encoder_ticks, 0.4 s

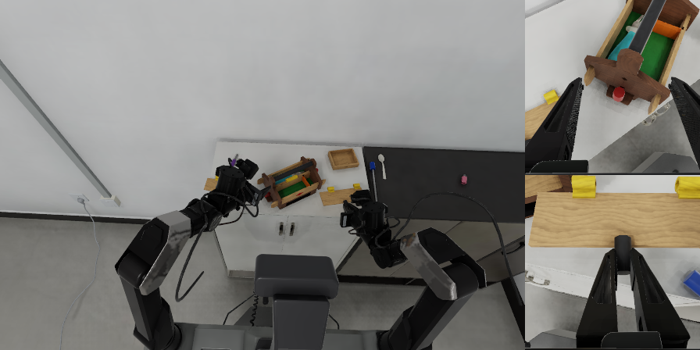R joints 20 102 -28 -46 -8 5, 380 -214 74, 84 19 -51, 19 -98 -4, 13. L joints -32 104 -63 -14 -3 2, 405 76 166, 71 -50 -50, -57 -82 1, 69. Camera -84 50 927, 56 2 -83, 3 -100 0
2276,3212,1733,1522,1962,2106,13,1685,3229,1335,1885,2018,2074,69

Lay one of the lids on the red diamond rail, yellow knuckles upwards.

2347,3167,1674,1621,1982,2128,0,1744,3215,1402,1853,2006,2082,70
